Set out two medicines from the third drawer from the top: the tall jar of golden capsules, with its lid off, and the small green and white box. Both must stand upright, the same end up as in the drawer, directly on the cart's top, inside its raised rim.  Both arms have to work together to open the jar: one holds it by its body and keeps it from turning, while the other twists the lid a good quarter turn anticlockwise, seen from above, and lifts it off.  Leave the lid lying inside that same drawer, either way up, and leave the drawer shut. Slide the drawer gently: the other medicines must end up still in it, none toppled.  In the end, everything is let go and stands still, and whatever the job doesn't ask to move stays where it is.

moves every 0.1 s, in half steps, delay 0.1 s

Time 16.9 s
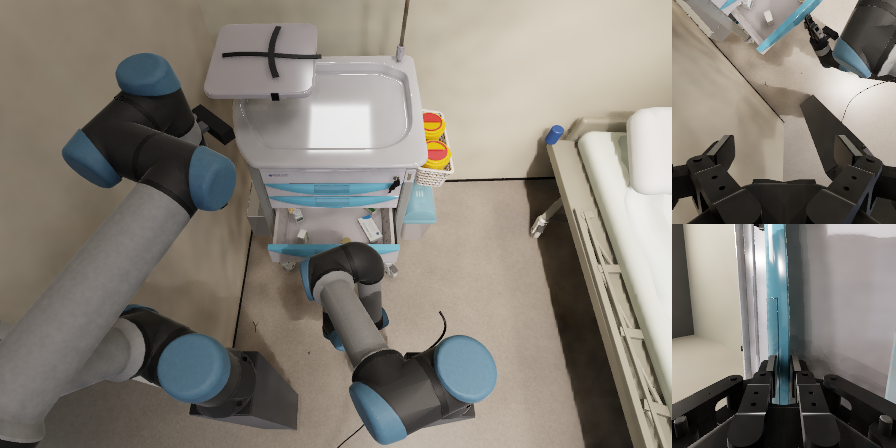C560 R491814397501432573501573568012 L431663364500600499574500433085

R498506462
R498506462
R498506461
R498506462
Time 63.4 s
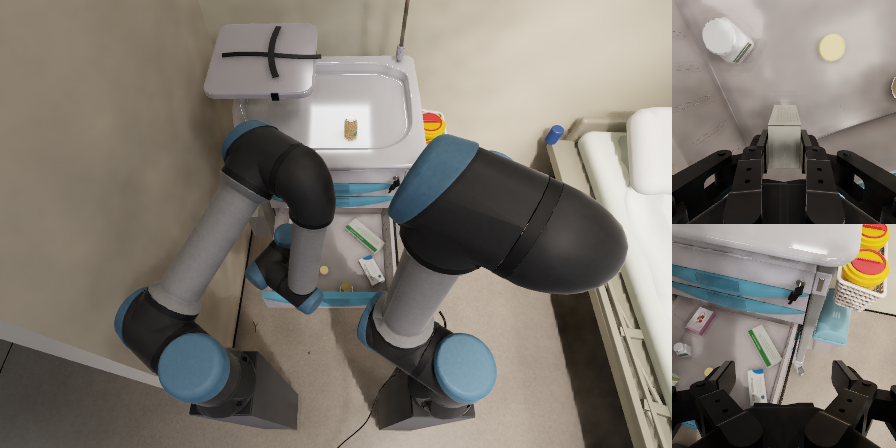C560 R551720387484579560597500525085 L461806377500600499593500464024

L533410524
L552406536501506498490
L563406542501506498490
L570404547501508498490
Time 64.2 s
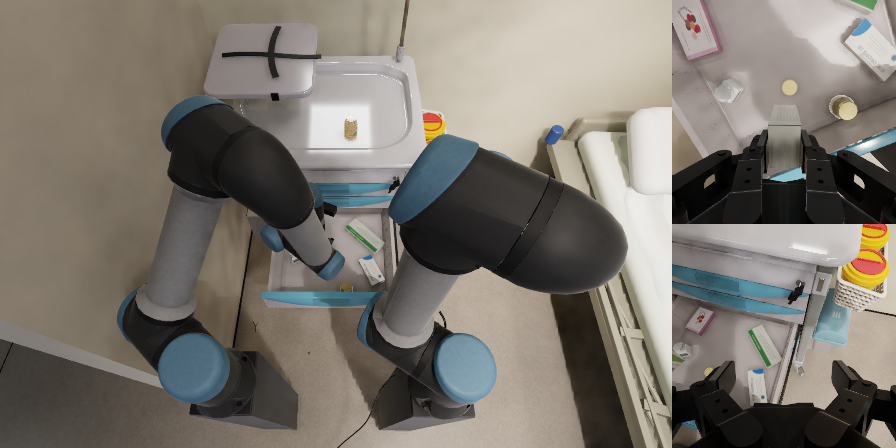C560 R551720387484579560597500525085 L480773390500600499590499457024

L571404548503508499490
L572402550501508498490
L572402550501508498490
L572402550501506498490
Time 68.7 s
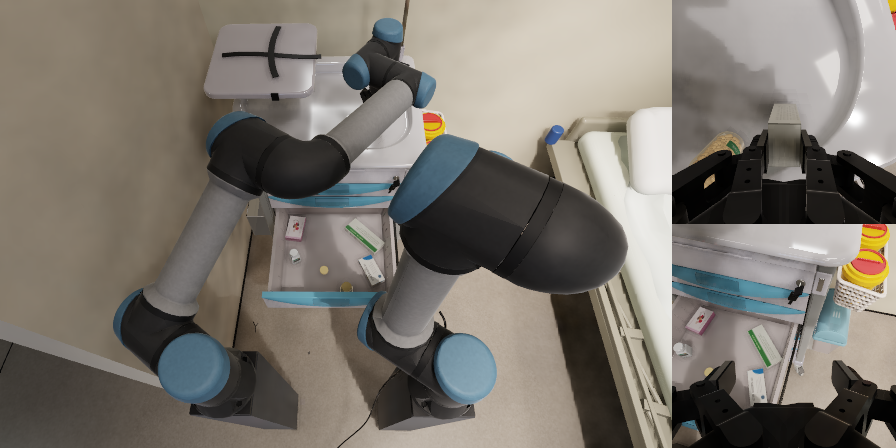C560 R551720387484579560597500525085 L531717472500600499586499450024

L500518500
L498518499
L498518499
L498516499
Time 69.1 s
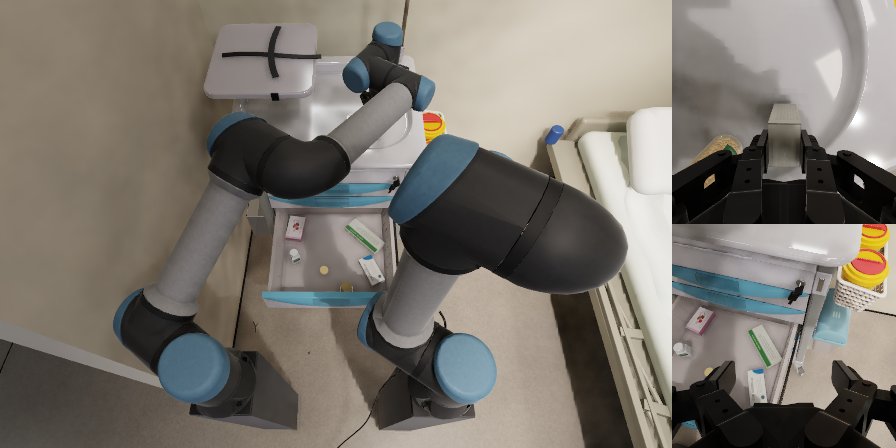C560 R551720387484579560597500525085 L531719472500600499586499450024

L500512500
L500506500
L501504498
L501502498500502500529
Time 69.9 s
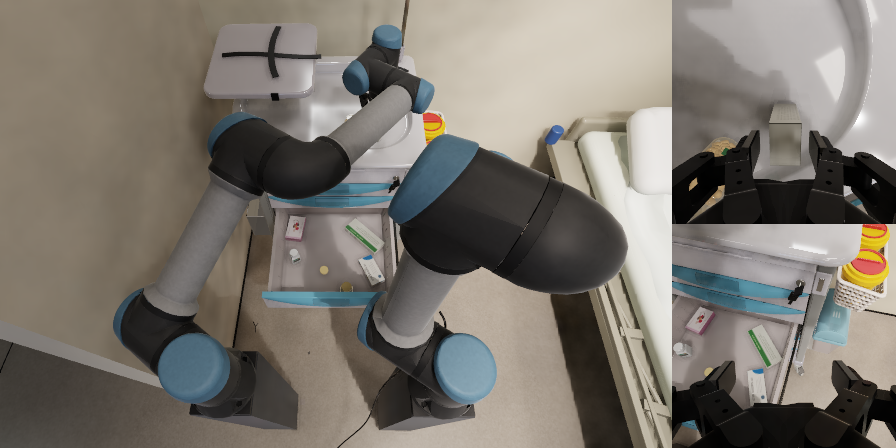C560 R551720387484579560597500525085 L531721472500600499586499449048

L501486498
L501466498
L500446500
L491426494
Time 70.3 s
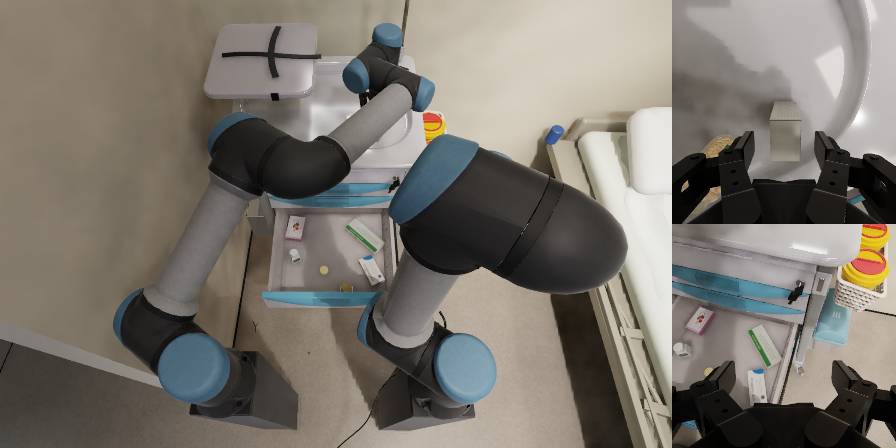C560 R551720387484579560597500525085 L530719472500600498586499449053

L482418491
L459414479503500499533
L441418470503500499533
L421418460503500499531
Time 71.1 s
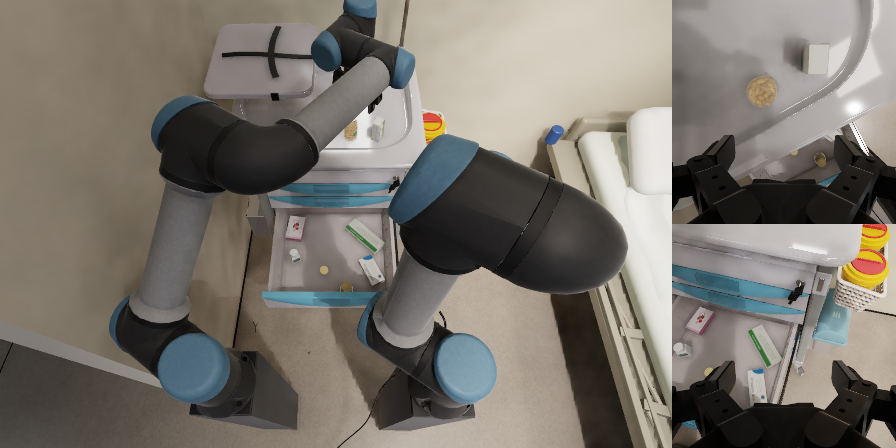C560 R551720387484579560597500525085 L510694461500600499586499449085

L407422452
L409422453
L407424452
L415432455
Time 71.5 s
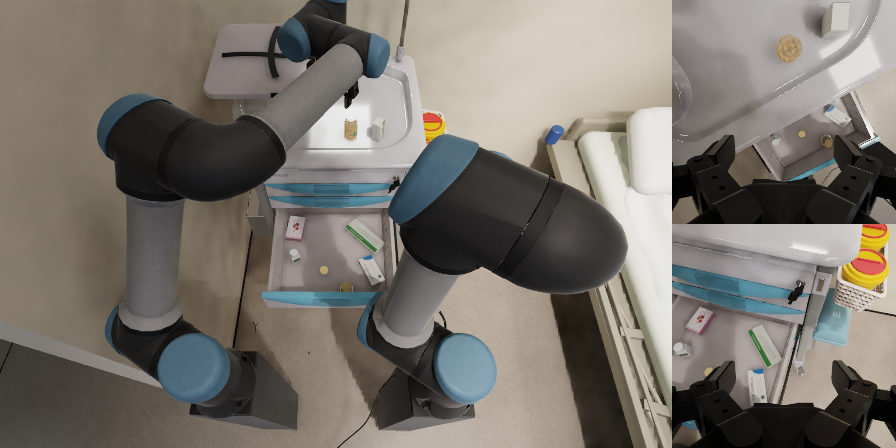C560 R551720387484579560597500525085 L493681453501600499586499449085

L424438459
L447454470
L461466478
L483482489
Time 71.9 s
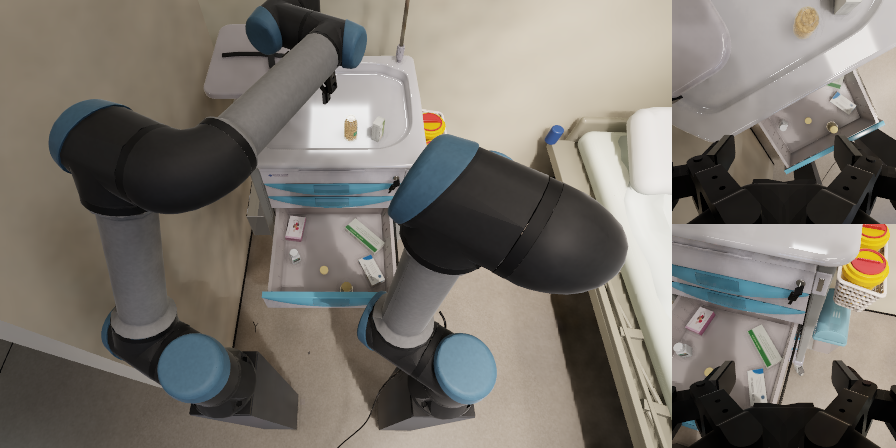C560 R551720387484579560597500525085 L481671446501600499586499449085

L491490494
L499494497
L499494497
L499494497
L499494497
L499494497
L499496497
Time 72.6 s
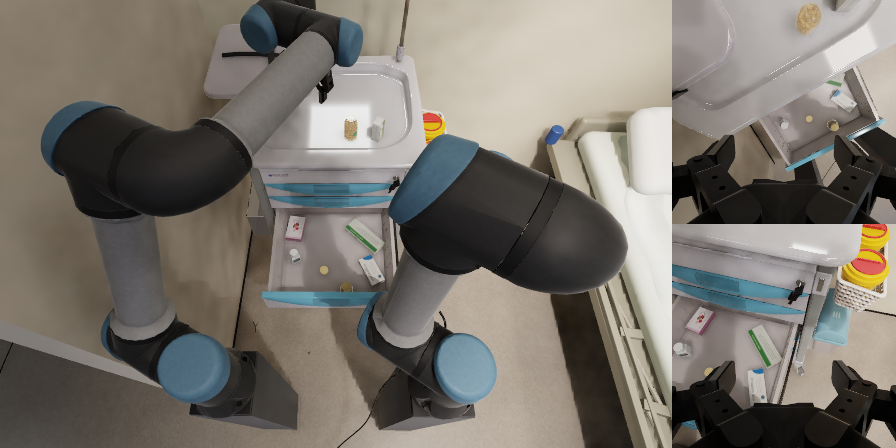C560 R551720387484579560597500525085 L479670446501600499586499449085

hold
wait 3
R496508500497502501500
R482534502493502501500
R461572502488504504500
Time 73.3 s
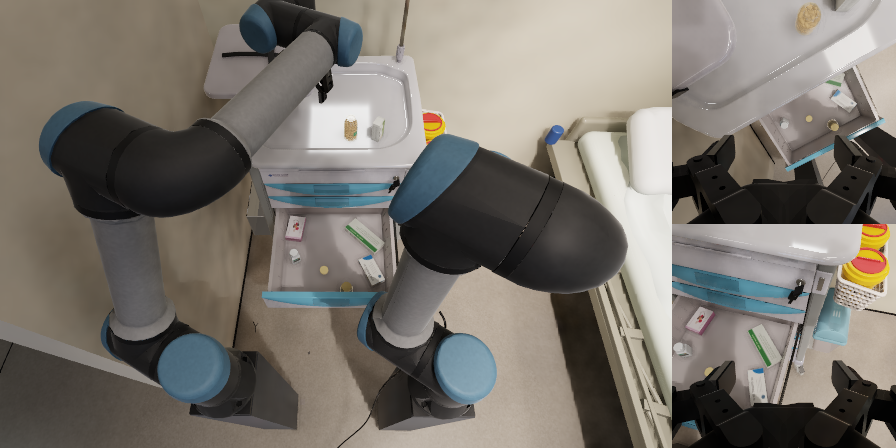C560 R551721387485579559597500525085 L479670445501600499586499449085

R437610496485506505500
R415640487481508505500
R397662472479510504500
R386678452478512502500
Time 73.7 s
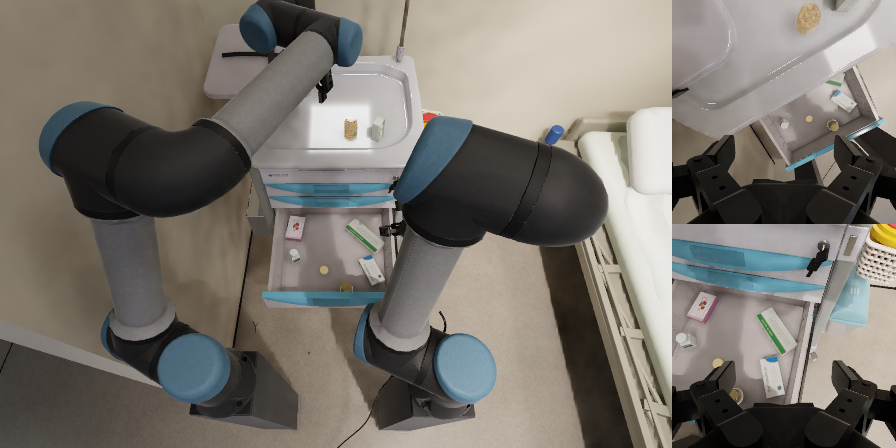C560 R539742386485584552598505520085 L479670445501600499586499449085

R382686429481514499500
R385686405483514495500
R397678386488514493500
R416664372492514493500
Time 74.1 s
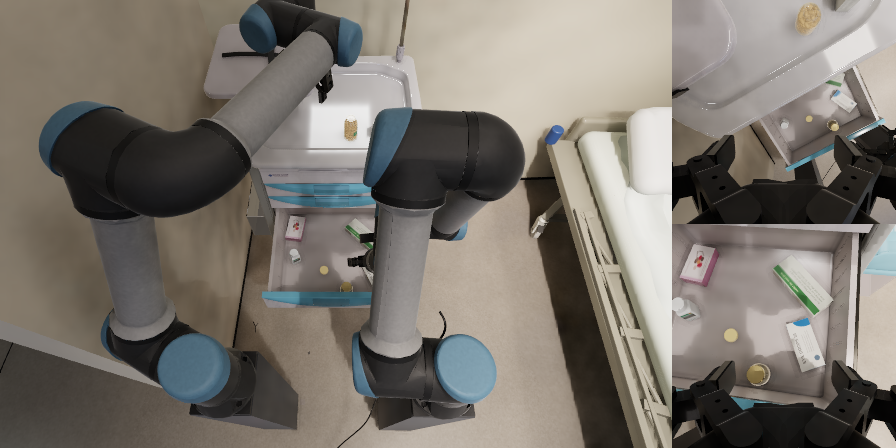C560 R518775373490590543599506511085 L479670445501600499586499449085

R437646367497514492500
R458622373499512493500
R475596389500510494500
R487568413501508496500
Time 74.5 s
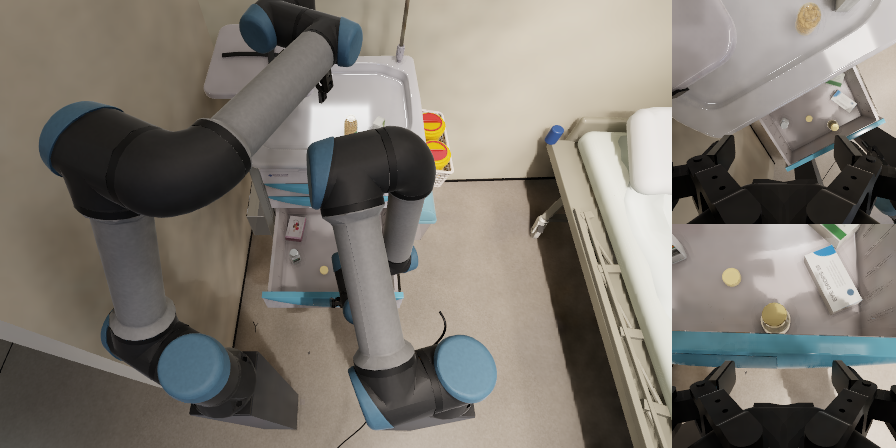C560 R507801350498591542600501502085 L479670445501600499586499449085

R497540443
R500516474
R499504491
R500500496
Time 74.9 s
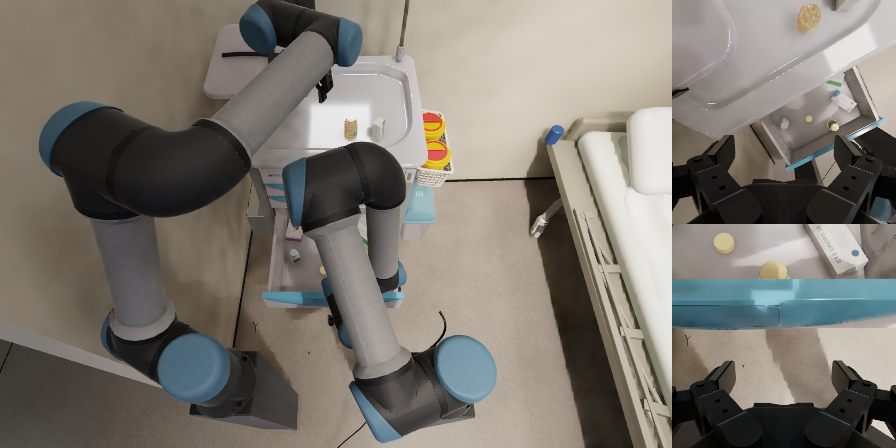C560 R506808341500591542600500499085 L479670445501600499586499449085

hold
hold
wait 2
R500502511502500501460
R499502523504500500460
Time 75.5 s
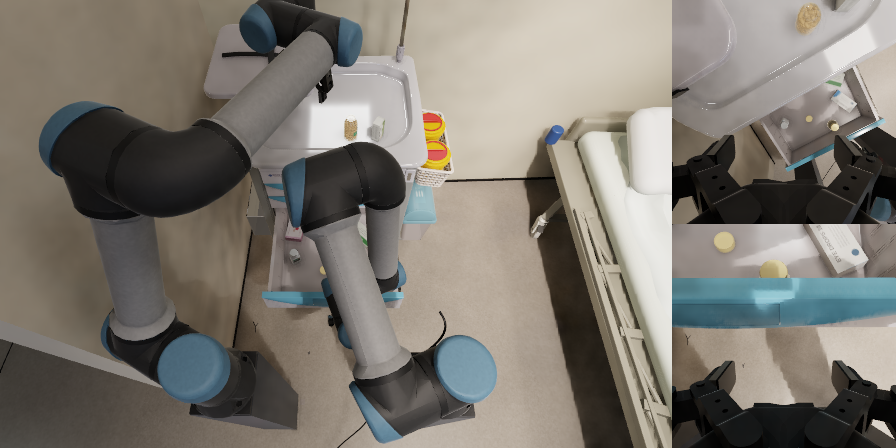C560 R506808341500591542600500499084 L479670445501600499586499449085

R499502530504500500460
R499500530504500500460
R500500532504500500460
R500500537506500500460
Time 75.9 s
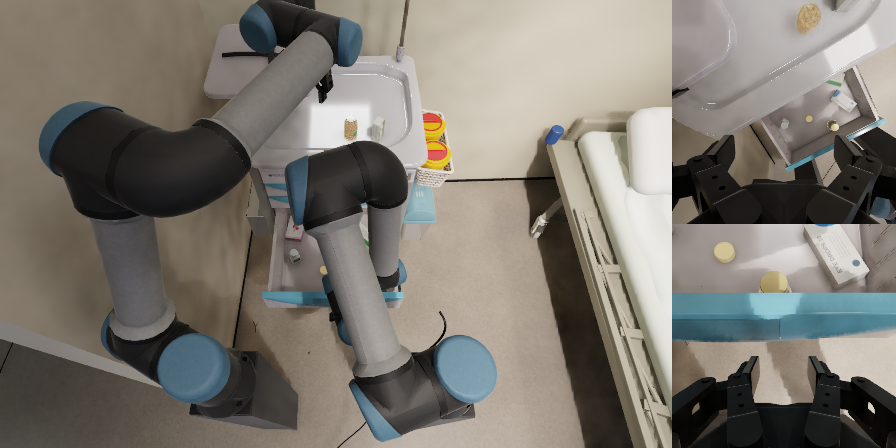C560 R506808345500590544600500499038 L479670445501600499586499449085

R500500539506500500467
R500498539506500500483
R500498539
R500498537506500500500
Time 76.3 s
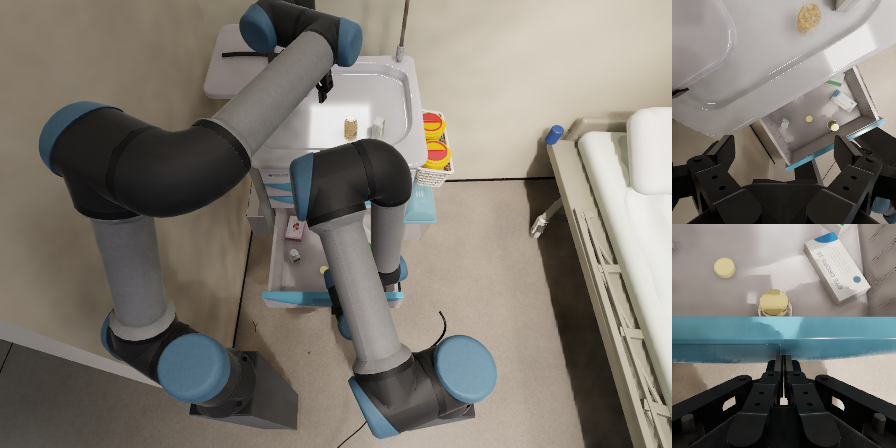C560 R506809351500588547600500499001 L479670445501600499586499449085

R500500539506500500500
R500500539506500500500
R501500541506502500499
R502500539506502500499
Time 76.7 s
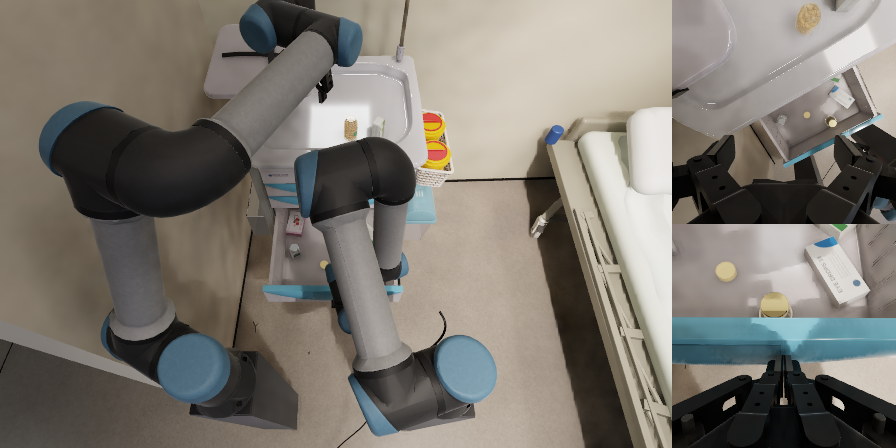C560 R506809357500587550600500500001 L479670445501600499586499449085

R502500539506500500499
R502500539506500500499
R502500538
R500500532504502500499
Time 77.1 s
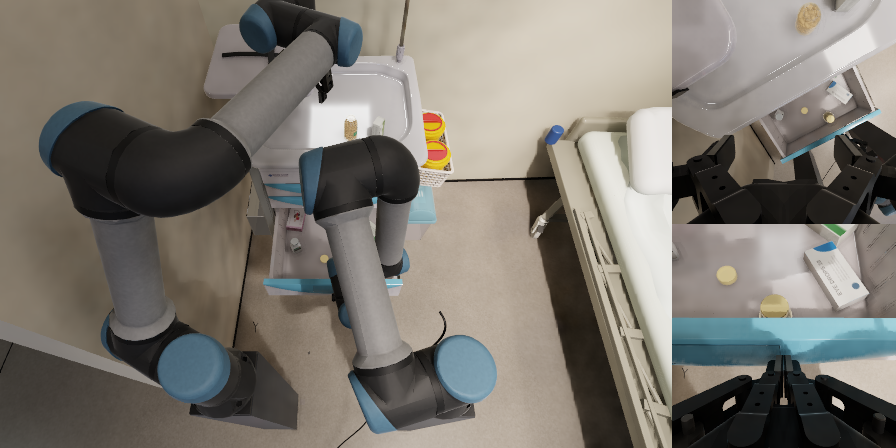C560 R507809363500585553600500499001 L479670445501600499586499449085

R500500532504500500499
R501500535506500500499
R502500538506500500499
R500500537506500500499
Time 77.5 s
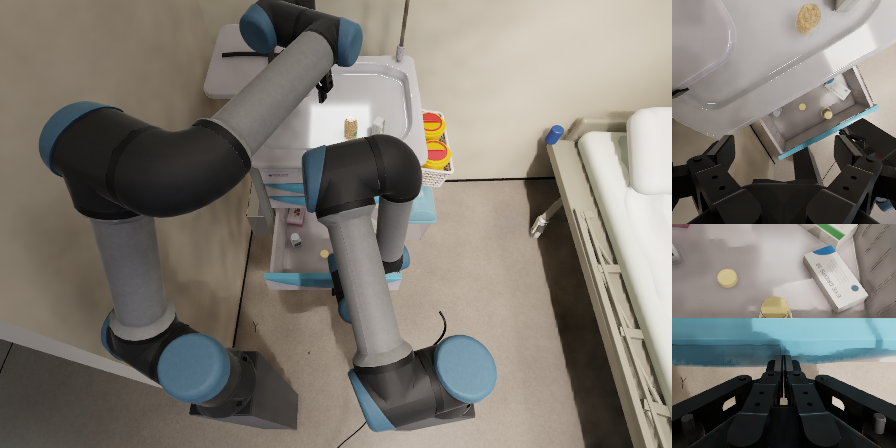C560 R507809368500583555600500499001 L479670445501600499586499449085

R500500537507500499499
R502502539506500500499
R502502539506502500499
R502500533
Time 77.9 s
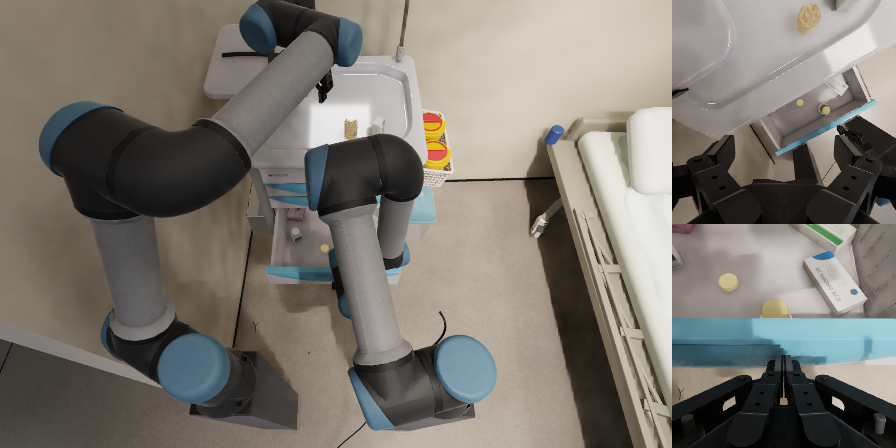C560 R507809375500581558600500499001 L479670445501600499586499449085

R501500530504500500499
R500500532
R500500537506500500499
R502500538506500500499
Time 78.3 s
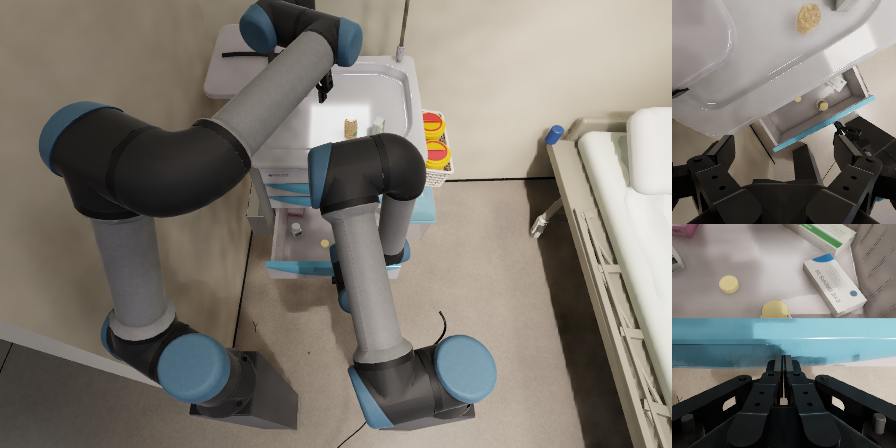C560 R507809380500580560600500499001 L479670445501600499586499449085

R502502538507500499499
R502502539
R502502538506502500499
R502500529
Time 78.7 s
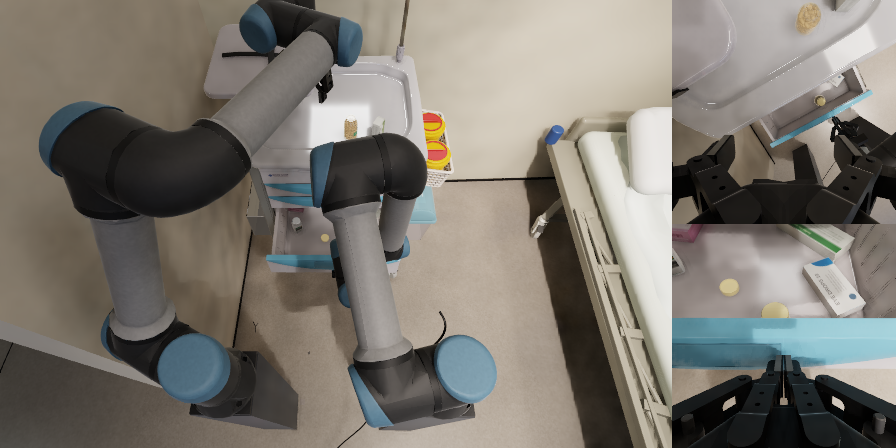C560 R507809386500578563600500499001 L479670445501600499586499449085

R502500529506500500499
R502500533
R502502538506500500499
R502502538
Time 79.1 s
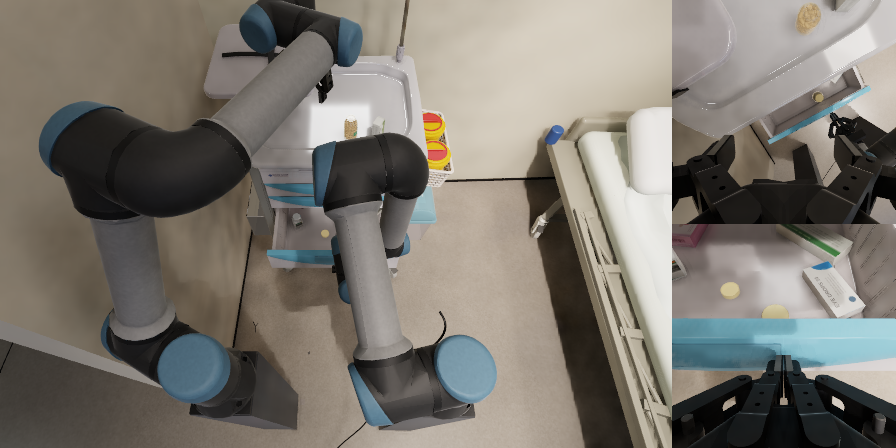C560 R507809391500576565600500499001 L479670445501600499586499449085

R500502537506500500499
R502500538
R502500538507500499499
R503500531
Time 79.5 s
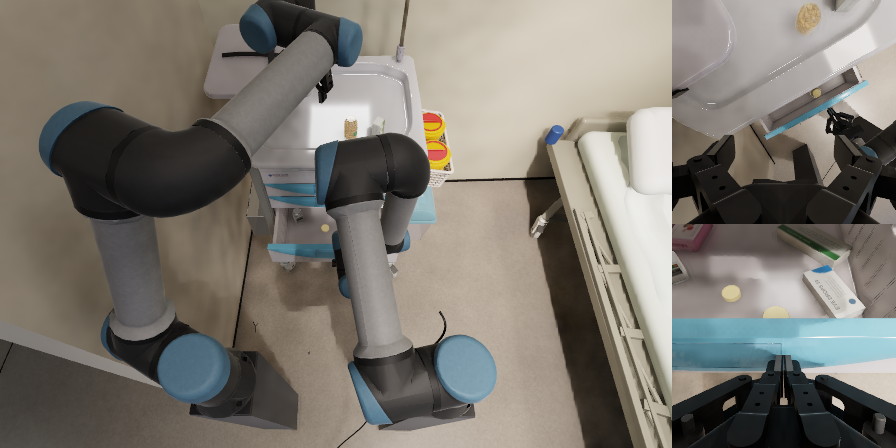C560 R507809397500574567600500500001 L479670445501600499586499449085

R501502530
R501502530504500500499
R501502535506500500499
R503502536506500500499
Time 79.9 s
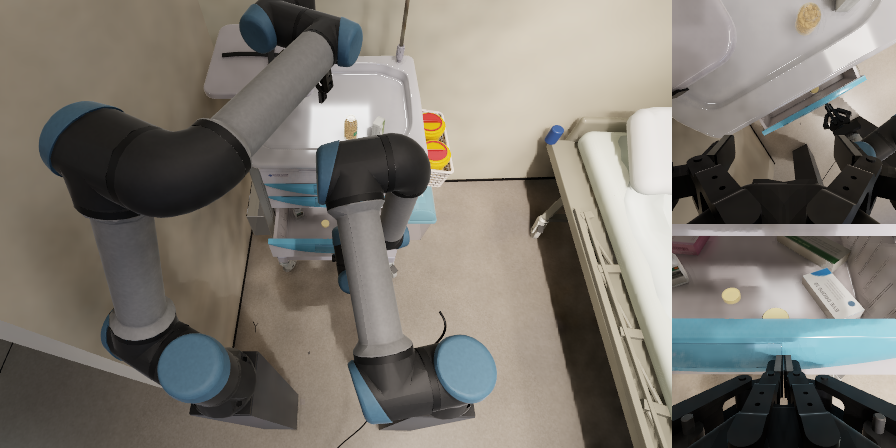C560 R507809403500572570600500500001 L479670445501600499586499449085

R502502538504502500499
R502502538504502500499
R503502536506500500499
R502502529
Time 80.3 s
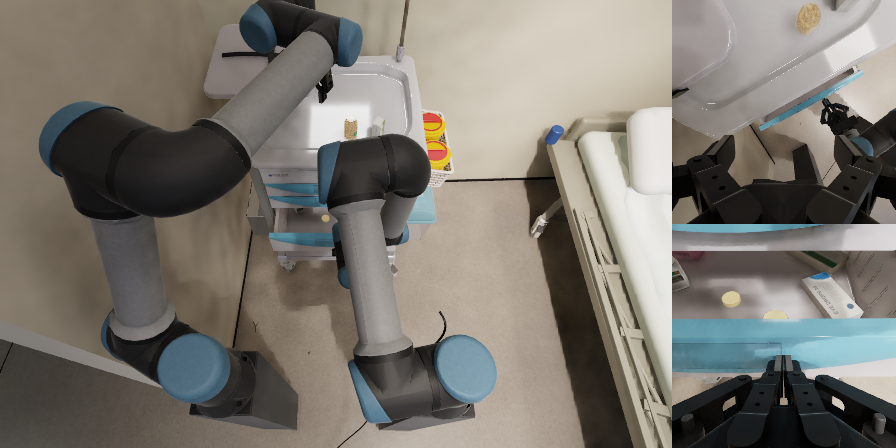C560 R507809409501569572600500499001 L479670445501600499586499449085

R502502529504500500499
R503500531504502500499
R503502536
R503502536504500500499
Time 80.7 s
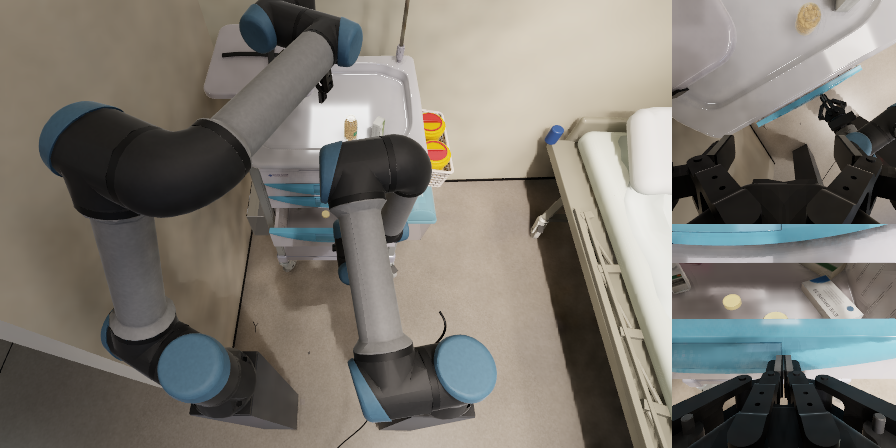C560 R507809414501567574600500499001 L479670445501600499586499449085

R503502536506500500499
R502502533506500500499
R503502536
R503502531504500500499
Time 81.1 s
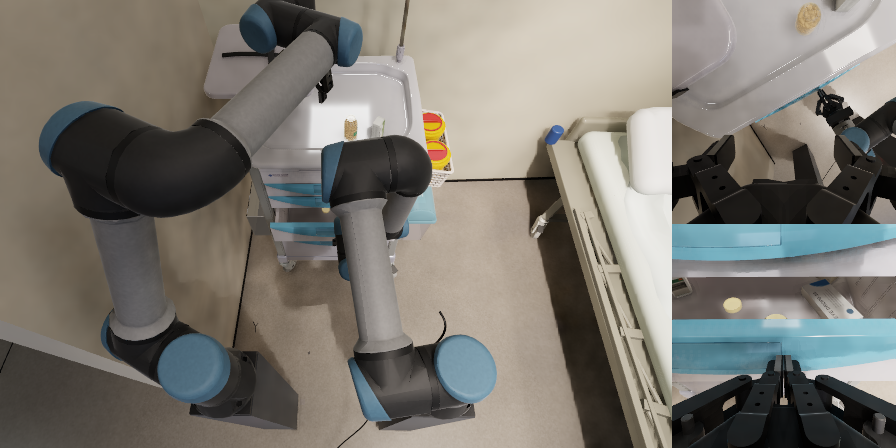C560 R507810420500565576600500499001 L479670445501600499586499449085

R503500529
R502502529504500500499
R503502531504500500499
R503502529
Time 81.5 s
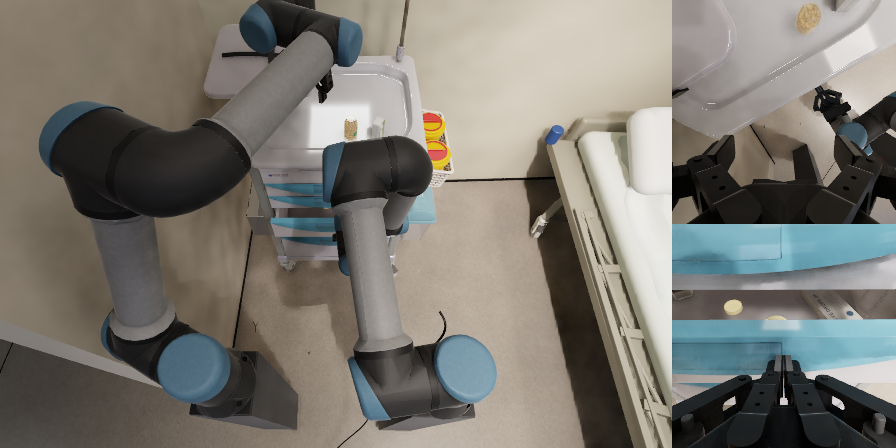C560 R507810425500563578600500499001 L479670445501600499586499449085

R503500525504500500499
R504500523
R503502520504502500499
R503502520
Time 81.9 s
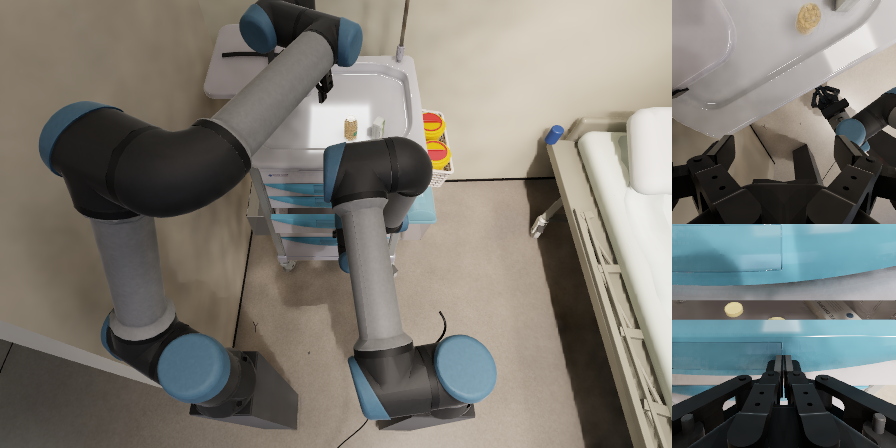C560 R507810429500561579600500500001 L479670445501600499586499449085

R503502519
R502500516502500501499
R503500514
R503502514
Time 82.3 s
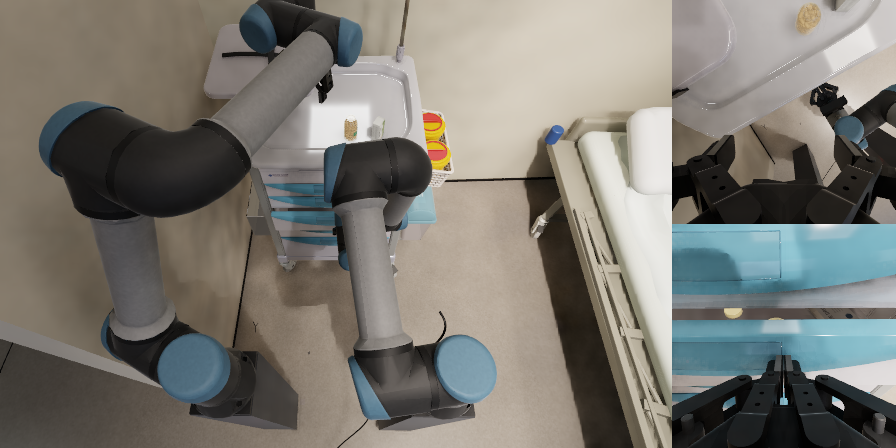C560 R507810432501560580600500499001 L479670445501600499586499449085

R502502512
R503502510503500499499
R503500508
R503500510
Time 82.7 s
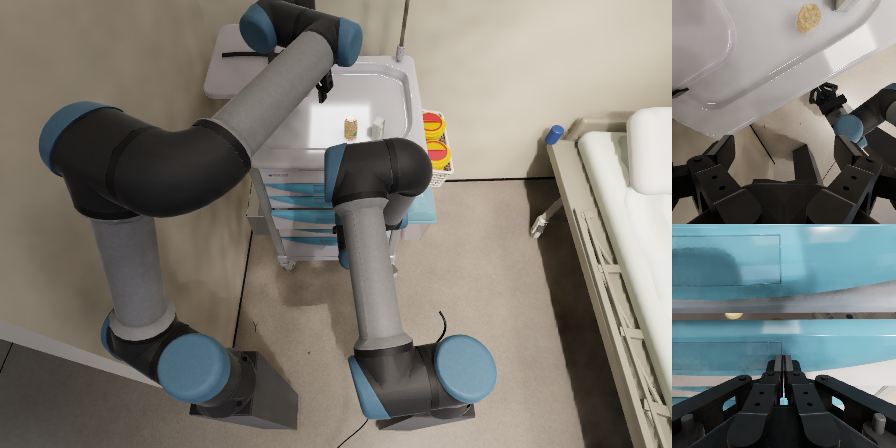C560 R507810434501559581600500499001 L479670445501600499586499449085

R503500510
R503502510
R503502510
R503502508
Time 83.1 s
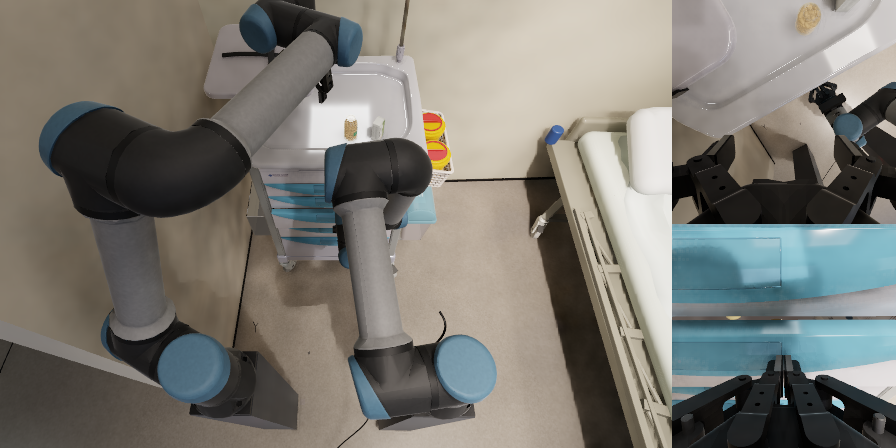C560 R507810435501559581600500499001 L479670445501600499586499449085

R503500508502500501499
R503500508
R503500508
R503502508
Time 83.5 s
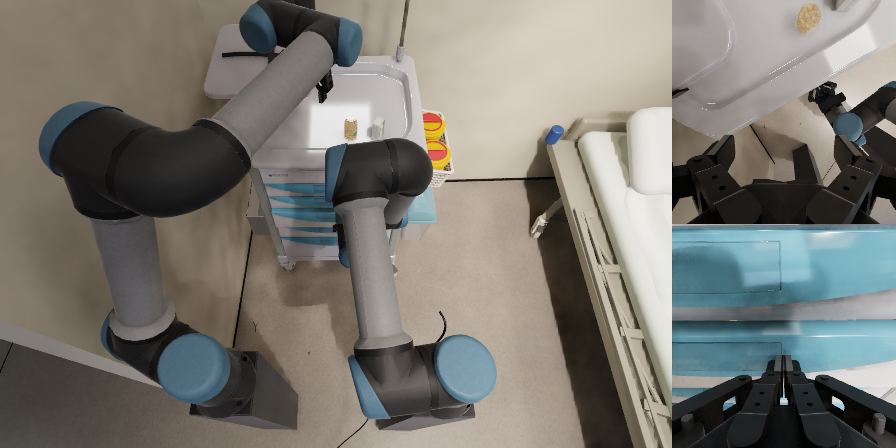C560 R507810436500558581600500499001 L479670445501600499586499449085

R503502508
R503502510503500499499
R503502508
R501502507
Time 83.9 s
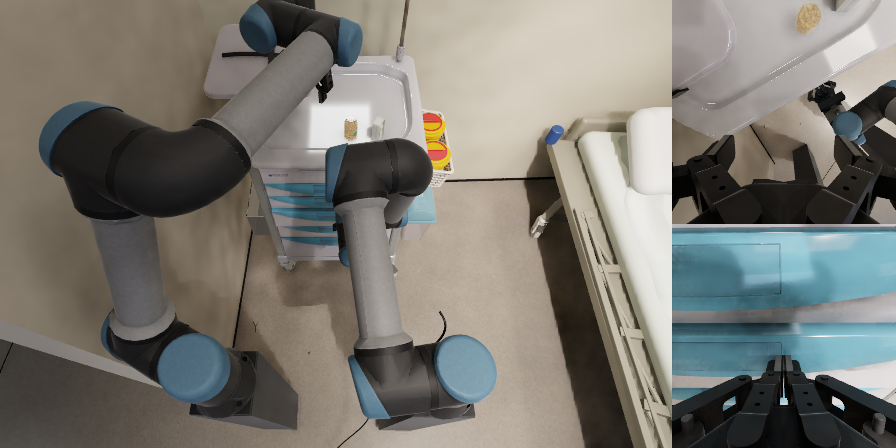C560 R507810437500558582600500500001 L479670445501600499586499449085

R503502503
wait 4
R501502503
hold
R500500504
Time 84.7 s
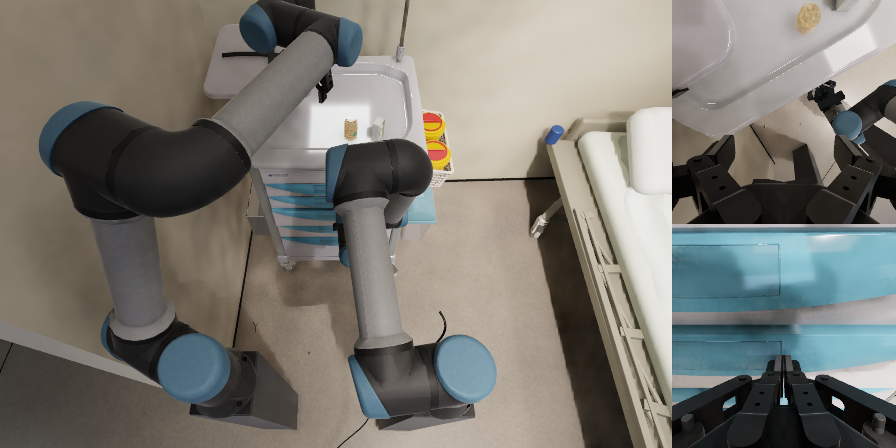C560 R507810438500557582600500500001 L479670445501600499586499449085

R500500504
R501500507
R501500507
R501500507
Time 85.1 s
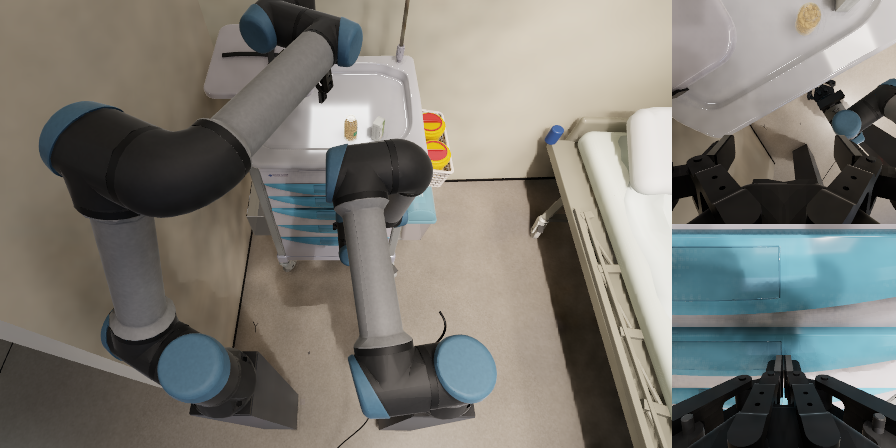C560 R507810438500557582600500500001 L479670445501600499586499449085

R501500507
R501500507
R500500504
R501496496500500500540
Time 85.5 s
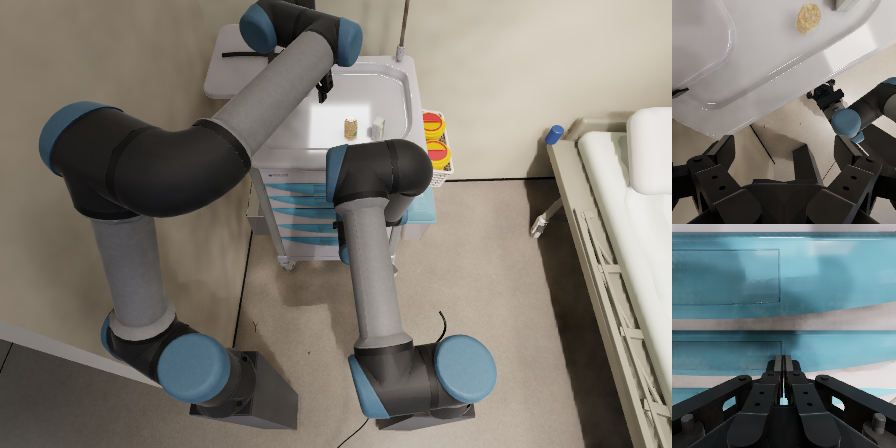C560 R507810439500557582600500500001 L479670445501600499586499449085

R500492489500500500540
R500480474500500500540
R499468465500500500540
R498456450502500501540
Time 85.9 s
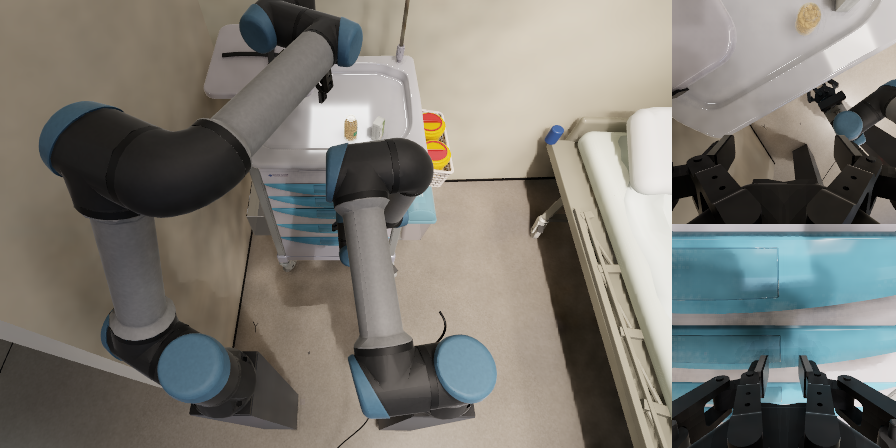C560 R508809436501558582600500499035 L479670445501600499586499449085

R496450445502500501540
R495452447502500501531
R495456453500500500519
R496468468502500501506
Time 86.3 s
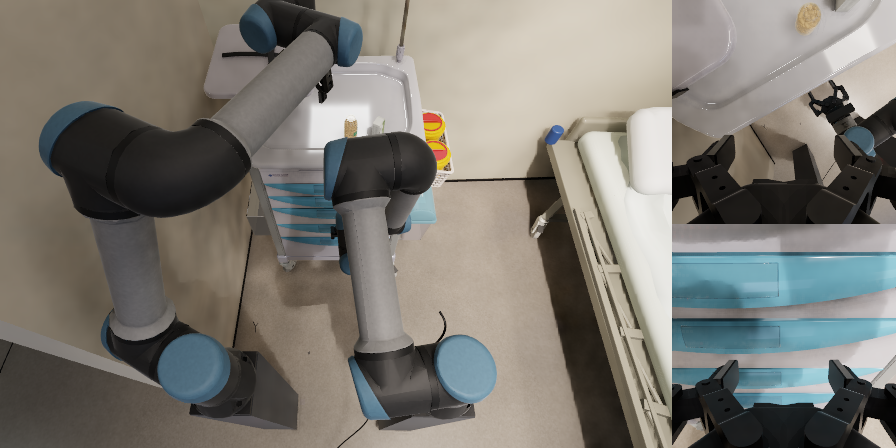C560 R508801426501558582600500499082 L479670445501600499586499449085

R496474479
R496486494
R496490499
R495494502
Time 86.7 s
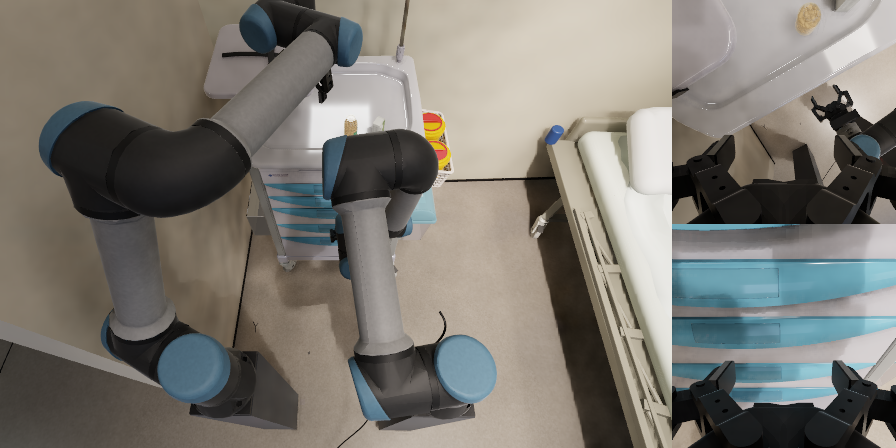C560 R508798422501558582600500499085 L479670445501600499586499449085

R496494500
R496494500
R497494501
R497494503
R497494503
R497494503
R497494501
R497494501
R497496501
R497496501
R497496501
R497496501
R497496501
R499496502
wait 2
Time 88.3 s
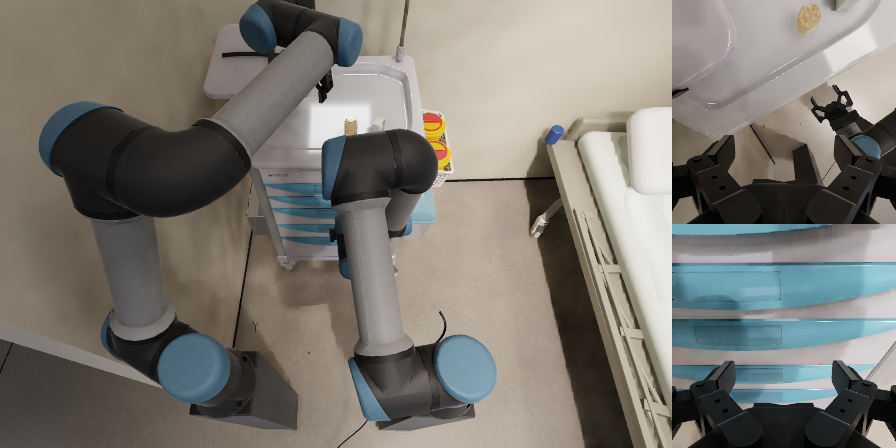C560 R507798422501557582600500499085 L479670445501600499586499449085

hold
hold
hold
hold
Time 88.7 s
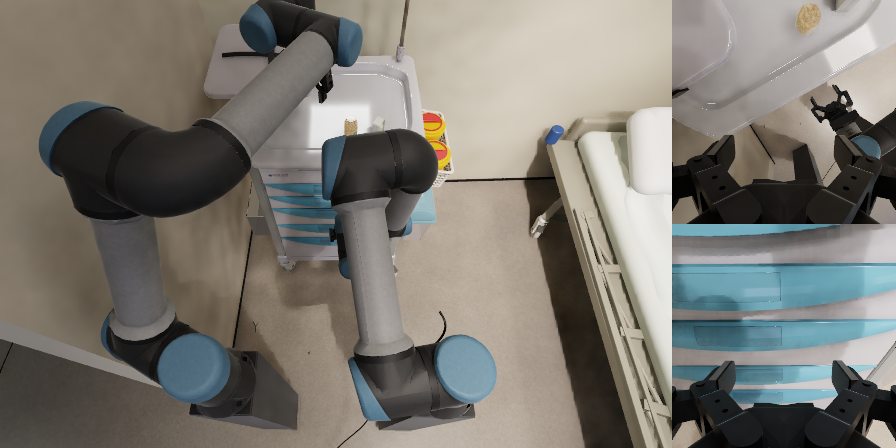C560 R507797422501557582600500499085 L479670445501600499586499449085

hold
hold
hold
hold
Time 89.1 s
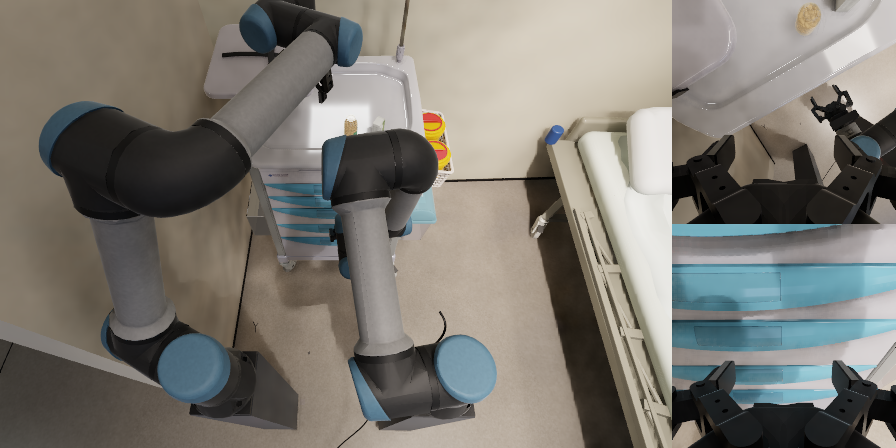C560 R507797422500557582600500499085 L479670445501600499586499449085

hold
hold
hold
hold
